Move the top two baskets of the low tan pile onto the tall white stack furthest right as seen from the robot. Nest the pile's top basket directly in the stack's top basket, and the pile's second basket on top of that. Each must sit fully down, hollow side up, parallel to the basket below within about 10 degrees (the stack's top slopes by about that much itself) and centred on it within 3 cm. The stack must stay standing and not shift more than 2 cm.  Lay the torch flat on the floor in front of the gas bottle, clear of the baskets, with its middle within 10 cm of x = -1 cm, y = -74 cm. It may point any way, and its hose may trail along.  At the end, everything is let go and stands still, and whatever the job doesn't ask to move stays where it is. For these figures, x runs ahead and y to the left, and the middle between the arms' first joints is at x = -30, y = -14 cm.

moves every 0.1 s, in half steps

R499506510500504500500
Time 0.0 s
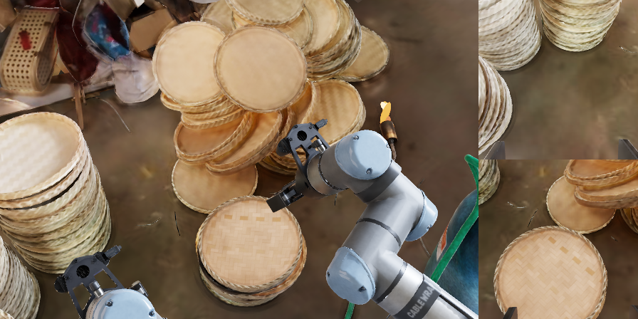C553 R525746420470588537579501561088 L441743355468586539578500562088

R498520541500512500500
R501544586499526499500
R512578640499542499500
R534618694497560497500
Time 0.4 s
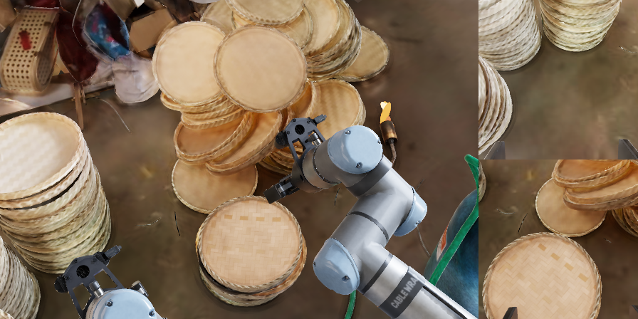C553 R525751428474588539584501554088 L441743355468586539578500562088

R572660738496574499500
R568636694496562499500
R612668710496570499500
R594628649496550499500
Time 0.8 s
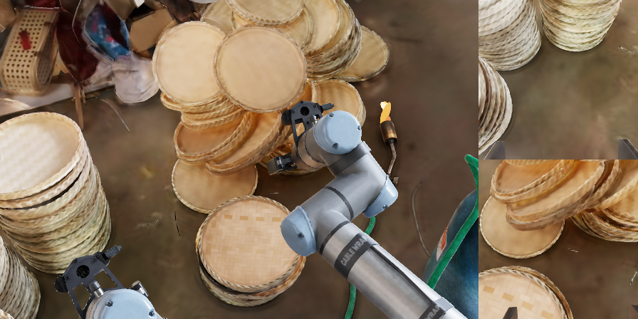C553 R533768454486589543596502528088 L441743355468586539578500562088

R642666666497562497500
R615630622499546499500
R669672637499560499500
R637634601499546499500
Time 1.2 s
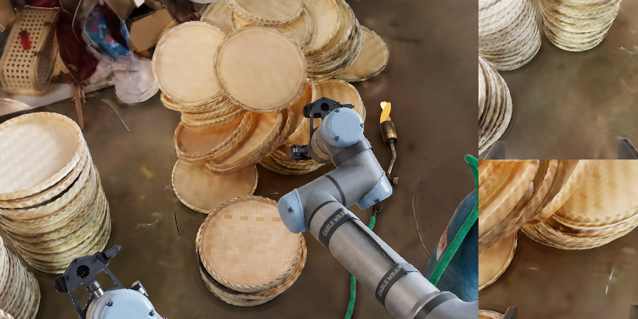C553 R548785471496590544600501506088 L441743355468586539578500562088

R689674606497558500500
R649634574497544500500
R695668572497554500500
R651628548497540500500
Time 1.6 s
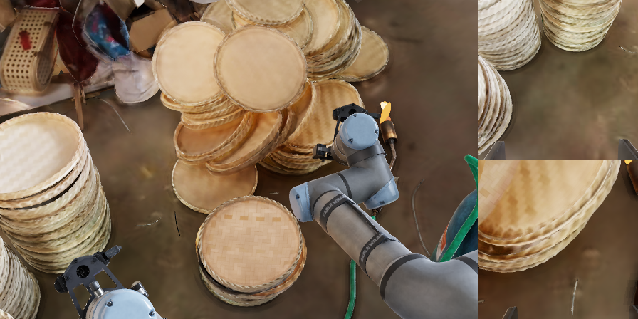C553 R568804482506590543599501485088 L441743355468586539578500562088

R685654539499548499500
R698662524499550499500
R661630515499540499500
R654624502499538499500
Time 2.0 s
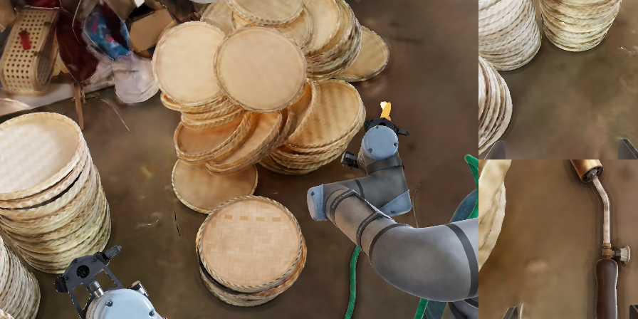C553 R589821486514590540594500467088 L441743355468586539578500562088

R620596497499528499500
R582566495499520499500
R552542496500512500500
R528524497500508500500
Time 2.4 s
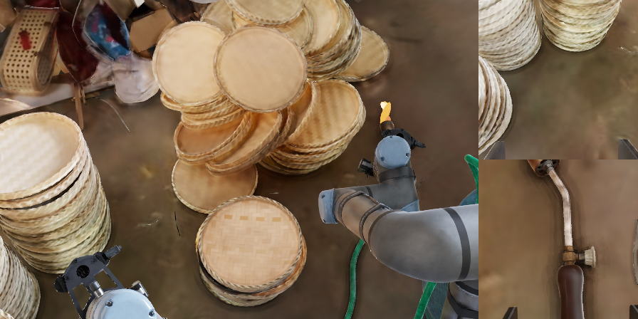C553 R600830485518591539591500458088 L441743355468586539578500562088

R514512497
R507506499
R504504499
hold
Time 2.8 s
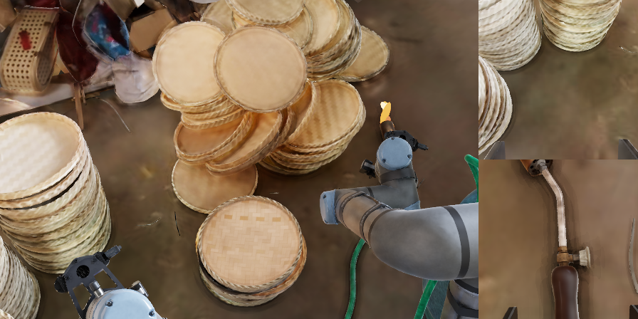C553 R602831485518591538590500457088 L441743355468586539578500562088

hold
hold
R500514503500500500470
R497524506500500500470
R496534510500500500470
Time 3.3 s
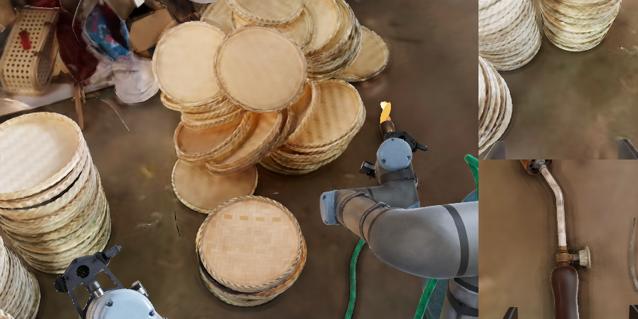C553 R602832486518591538590500457080 L441743355468586539578500562088

R496540510
R494542511500500500484
R494538508
R496536510500500500493
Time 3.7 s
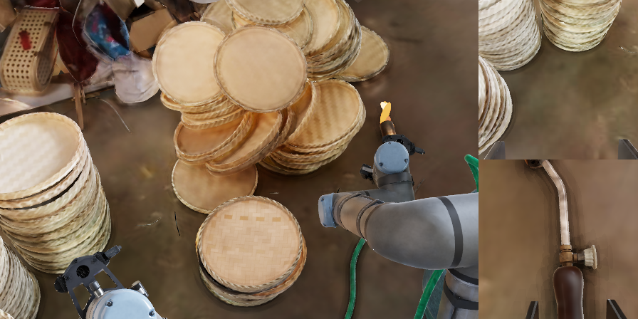C553 R601837487518591538590500456058 L441743355468586539578500562088

R499532510500500500493
R501530510500500500493
R501526510
R503522511
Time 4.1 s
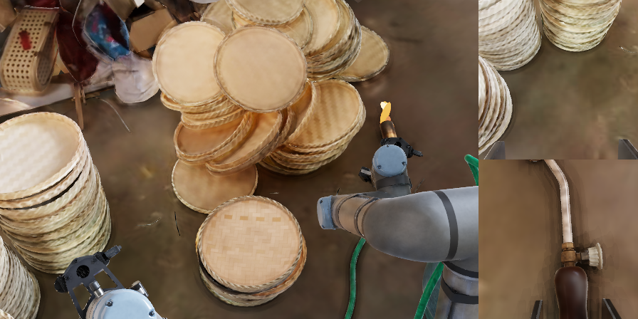C553 R601841488519591538590500456050 L441743355468586539578500562088

R503520511
R503518511
R501516510
R503514509
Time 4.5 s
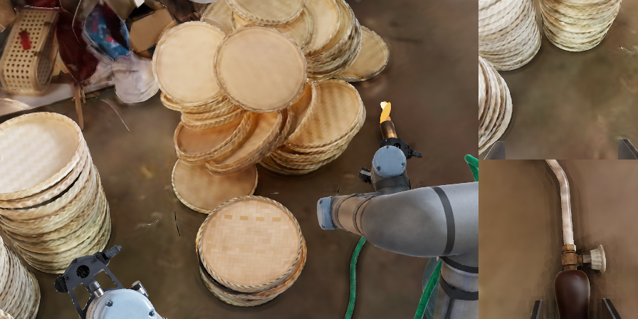C553 R602843489519591538590500456050 L441743355468586539578500562088

R501514507
R501512507
R501510507
R501510507
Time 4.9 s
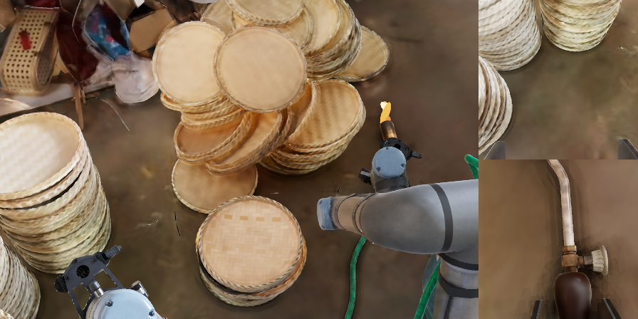C553 R602845489519591538590500456050 L441743355468586539578500562088

R500508506
R500506506
R500506506
R500506506
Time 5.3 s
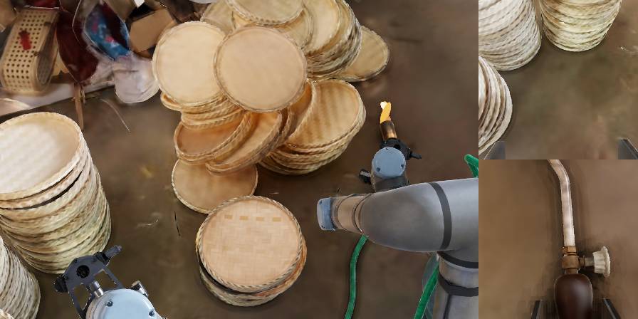C553 R602846490519591538590500456050 L441743355468586539578500562088

R499504504500500500481
R500502503500500500481
R500500503500500500481
hold
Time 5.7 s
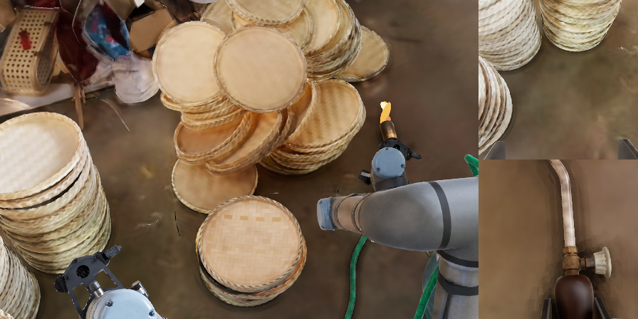C553 R602846490519591538590500456034 L441743355468586539578500562088

R500500503500500500495
hold
hold
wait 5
R500496500500500500468
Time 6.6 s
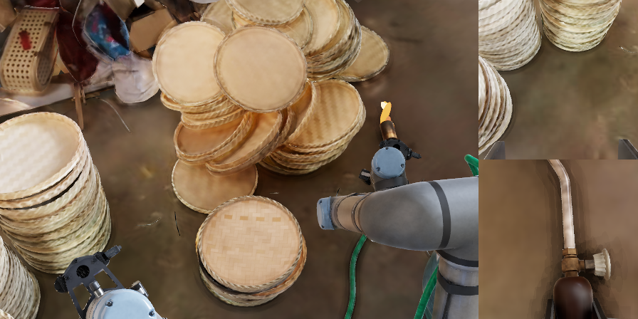C553 R602846490519591538590500456032 L441743355468586539578500562088

R499492499500500500468
R499488499500500500468
R499486499
R499486501500500500470
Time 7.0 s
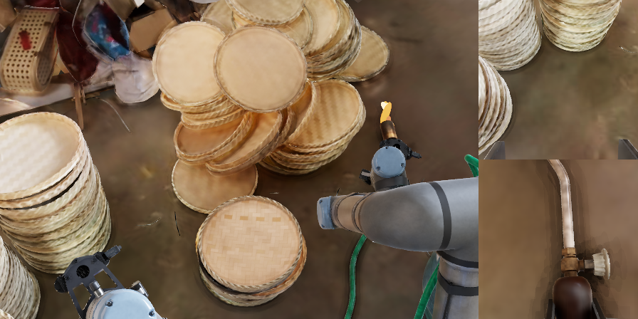C553 R602846490519591538590500456030 L441743355468586539578500562088

R499488501500500500470
R499492501501500501470
R499494501
R499494501
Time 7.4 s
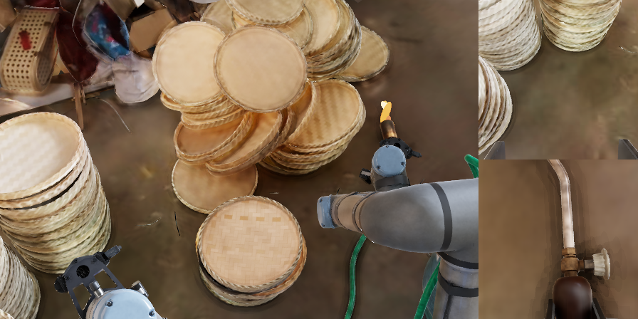C553 R602845490518591537590500456030 L441743355468586539578500562088

R499494501
R501494501
R501496501
R501496501
R500496500
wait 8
R500470506500512500490
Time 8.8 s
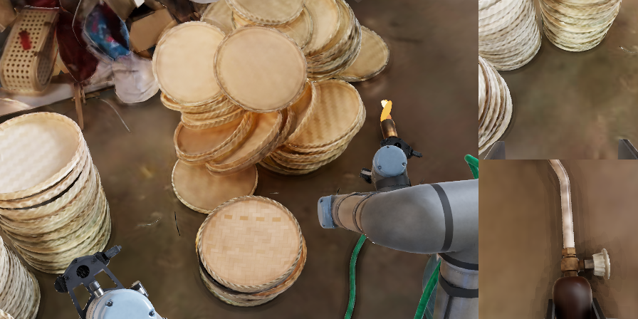C553 R602844490518591538590501456030 L441743355468586539578500562088

R503440509499522499490
R504418510499538499490
R506404511499548499490
R503394483500550500490
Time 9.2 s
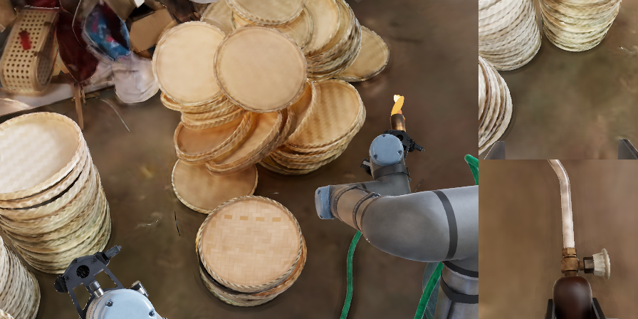C553 R602836491523591535583500445030 L441743355468586539578500562088

R500390455500546500490
R496388414500538500490
R494390383500532500490
R492392359499526499490
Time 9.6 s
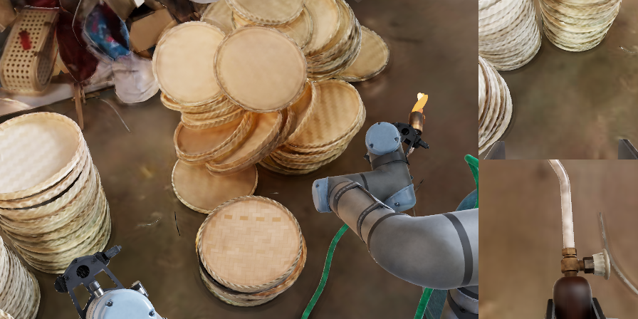C553 R602822483529591531573500431030 L441743355468586539578500562088

R491396346499524499490
R494422380499518499490
R496448417500512500490
R499472450500506500490
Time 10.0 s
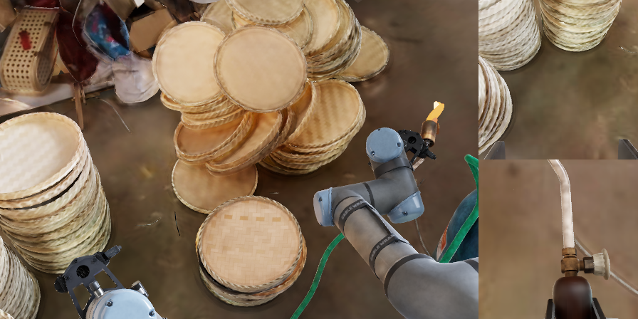C553 R601812468531591528567500426030 L441743355468586539578500562088

R500488475
R501496487
R500500494
R500500497
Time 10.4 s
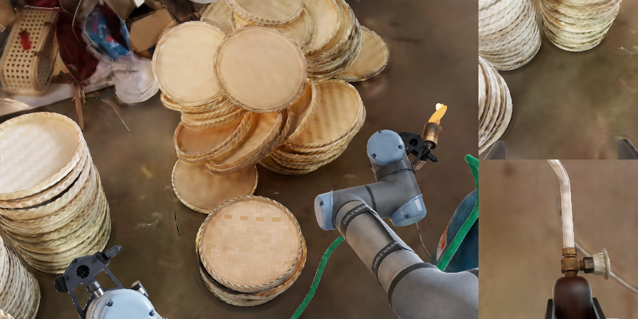C553 R601811466531591528566501425030 L441743355468586539578500562088

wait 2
R493518490
R468558464
R441610426499496499490
R422654386500494500490
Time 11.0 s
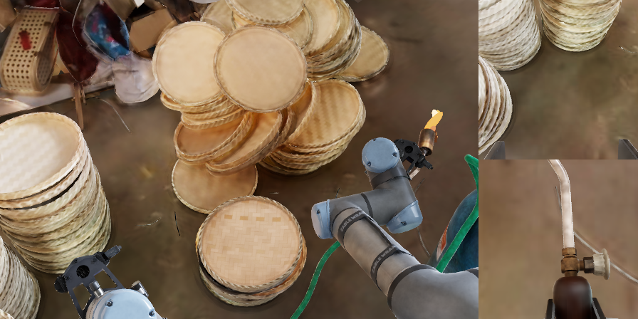C553 R597817462531591528567500425030 L441743355468586539578500562088

R419678352500492500490
R432672340500492500490
R453638358500492500490
R472592398
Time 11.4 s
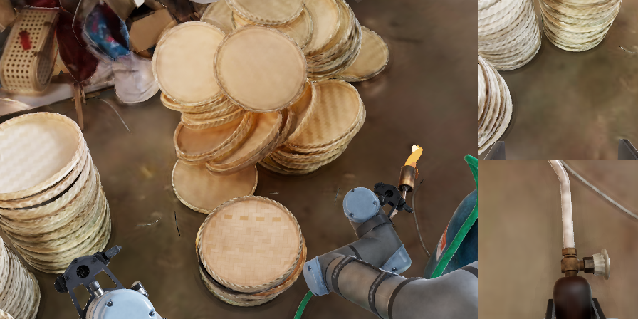C553 R588837445530591529569500428030 L441743355468586539578500562088

R486554438
R495528466
R499514484
R499506493
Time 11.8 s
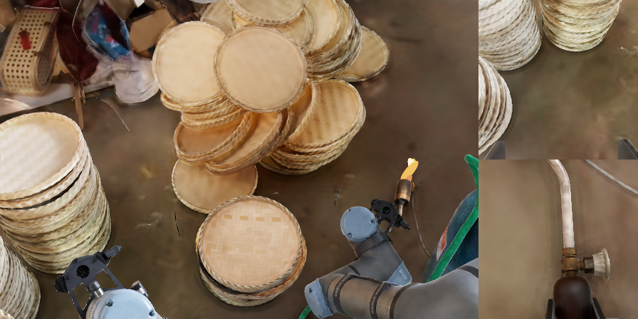C553 R587842439530591530570500429030 L441743355468586539578500562088

R500504497
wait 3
R500504500
R501506499
R500508500
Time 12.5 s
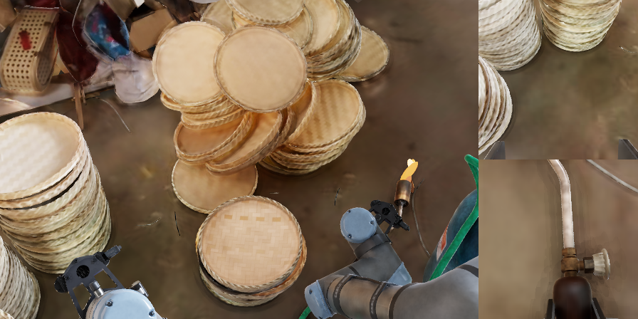C553 R587842439530591530570500429030 L441743355468586539578500562088

R500508500
R500508500
R500508500
R500508500
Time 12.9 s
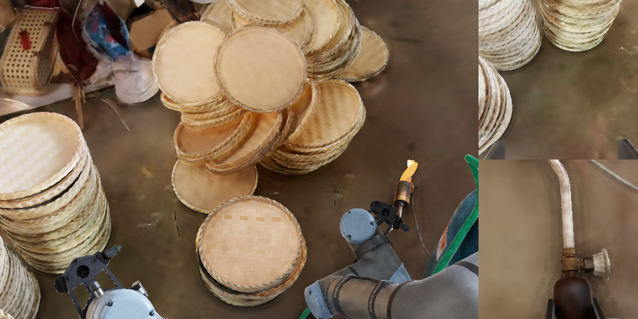C553 R587843439530591530570500429030 L441743355468586539578500562088

R500508500
R500508500
R500508500
R500508500
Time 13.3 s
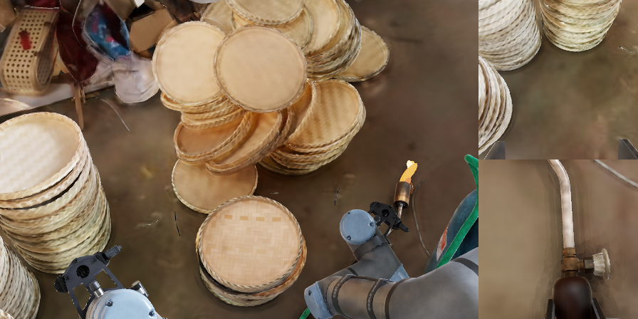C553 R587844439530591530570500429030 L441743355468586539578500562088

R500510500
R501508499
R501506499500500500522
R501504499500500500522
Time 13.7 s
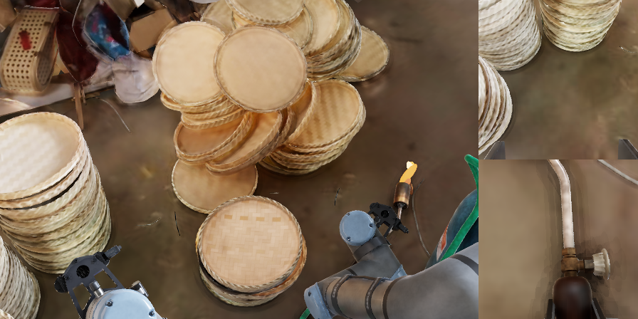C553 R587845439530591530570500429030 L441743355468586539578500562088

R500502500500500500522
R500502500500500500523
R500502500499500499516
hold
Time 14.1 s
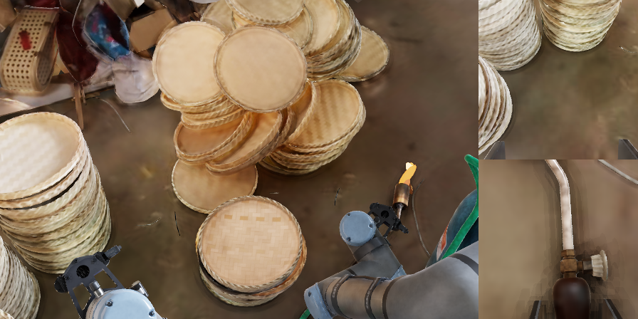C553 R587845439530591530570500429052 L441743355468586539578500562088

hold
hold
hold
hold
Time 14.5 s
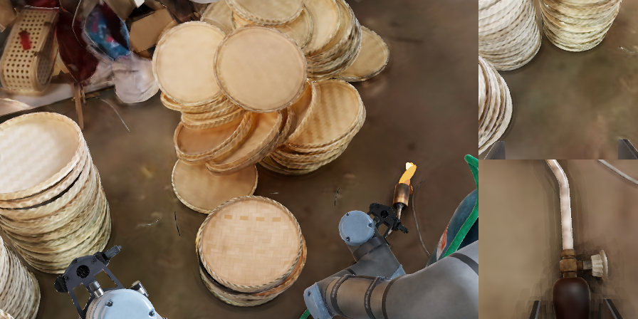C553 R587845439530591529570500429052 L441743355468586539578500562088

hold
hold
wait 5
R485464490501496501500
R470430481503492500500
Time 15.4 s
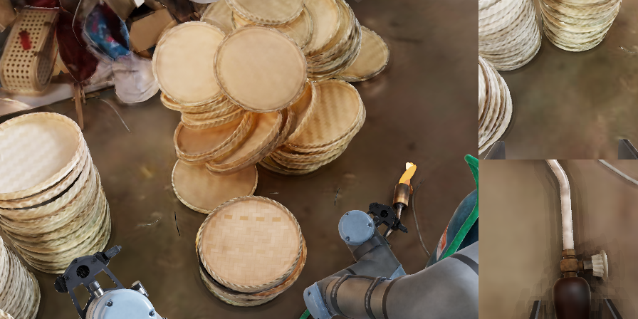C553 R587844439530591530570500429052 L441743355468586539578500562088

R453418481506478500500
R441416488510464499500
R434424495513452499500
R431434501514444500500
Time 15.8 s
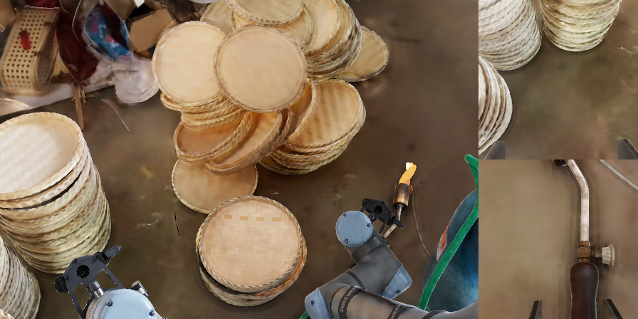C553 R580834437526590536579502438052 L441743355468586539578500562088

R428438504516440499500
R426440505517438500500
R425440507517438500500
R425440507517438500500
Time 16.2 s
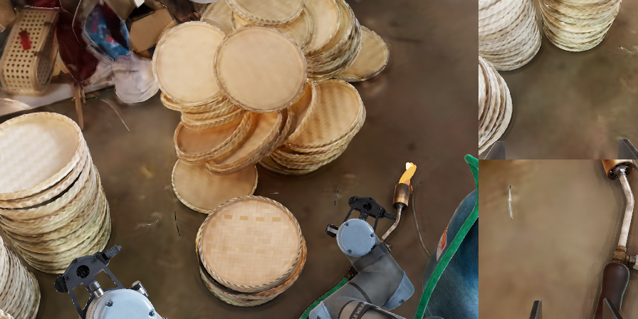C553 R571827438515587547592505460052 L441743355468586539578500562088

R425442507516438499500
R425442507516438499500
R424442508516436499495
R422442507517436500495
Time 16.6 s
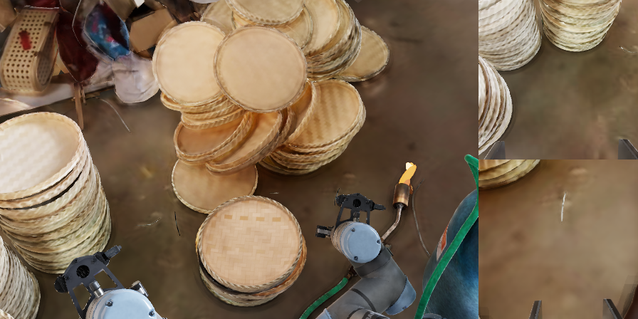C553 R562820439502583555599507486052 L441743355468586539578500562088

R422440507517436500494
R424440505518436499490
R424440505518436499500
R424440505518438499500
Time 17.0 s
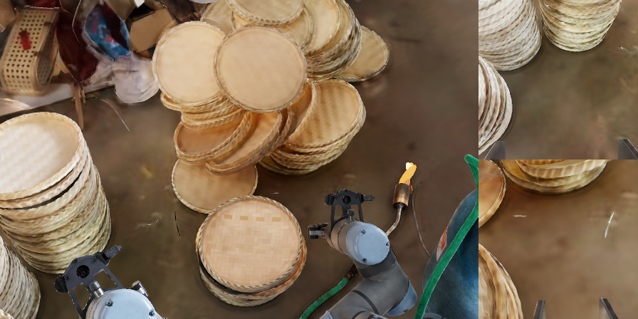C553 R553813440487579559599507513045 L441743355468586539578500562088

R422440507517438500500
R424438508517438500500
R425438507517438500500
R425440507517436500500
